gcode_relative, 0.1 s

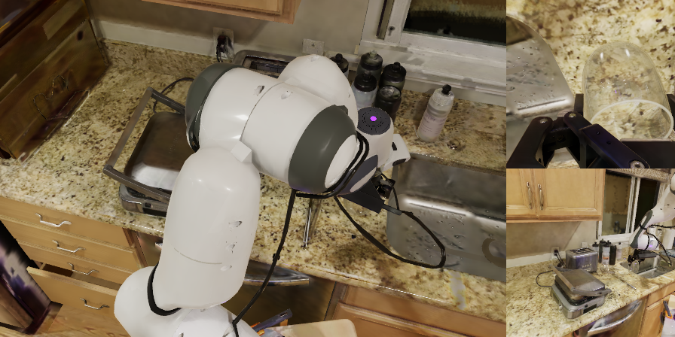R 417 -427 119, 22 -18 -96, 63 78 0, 77. Camera -251 -59 1046, 64 -8 -77, -13 -99 0

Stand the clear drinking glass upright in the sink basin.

G91 G1 X0.0 Y0.5 Z1.4 A0.0 B0.0 C0.0 S36.4
